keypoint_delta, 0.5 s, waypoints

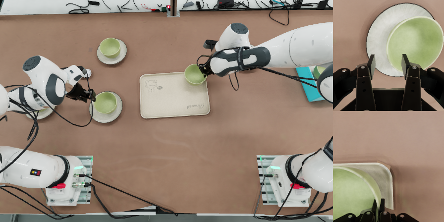R 190 968 533, -21 98 -1, 98 21 0, 6. L -409 922 375, 19 98 0, 98 -19 -2, 45. Camera 1038, -2 95 32, 100 2 0

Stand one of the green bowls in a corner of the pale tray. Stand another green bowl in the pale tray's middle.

R499513499511502505498498505 L499513508504499499496501498
